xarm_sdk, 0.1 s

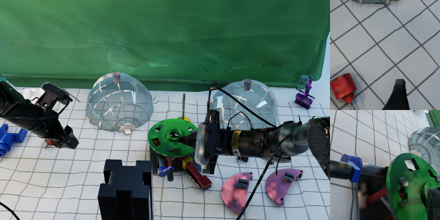R 391 -46 105, 41 83 -38, 75 -7 66, 0. L 407 248 83, 40 -35 -84, -60 -80 5, 52. Camera -228 -36 718, 76 5 -64, 6 -100 0
right.set_servo_cartesian([391.3, -46.2, 104.7, 120.1, -40.7, 133.2])
right.set_gripper_position(0)
left.set_servo_cartesian([406.8, 247.8, 83.1, 176.6, -32.3, -35.0])
left.set_gripper_position(445)

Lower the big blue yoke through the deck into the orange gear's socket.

right.set_servo_cartesian([391.3, -46.3, 104.6, 120.2, -40.6, 133.2])
left.set_servo_cartesian([420.3, 328.2, 80.4, 178.5, -31.1, -20.4])
left.set_gripper_position(454)
